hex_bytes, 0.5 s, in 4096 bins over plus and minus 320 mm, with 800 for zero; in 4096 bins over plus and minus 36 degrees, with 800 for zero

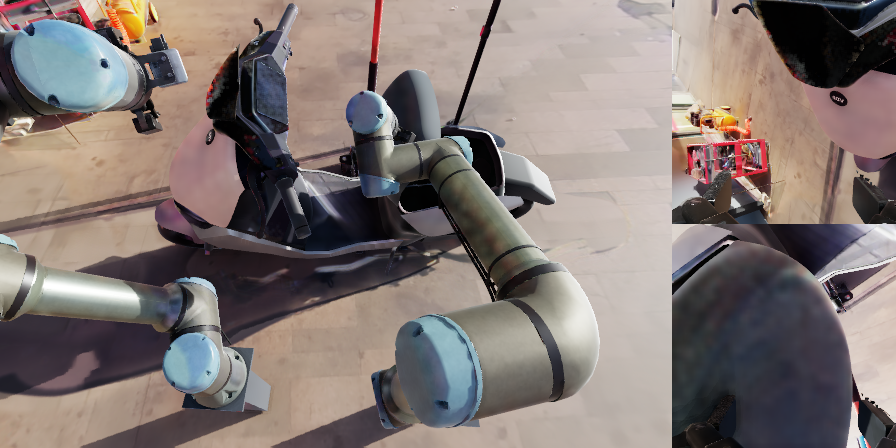R 137 632 703, 27 72 64, -88 -8 46, 87. L -337 358 512, -30 59 75, 23 81 -54, 88. Camera 1568, -1 84 54, 100 1 0

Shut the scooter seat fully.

7AD7648387C183683100B800800800800800800000
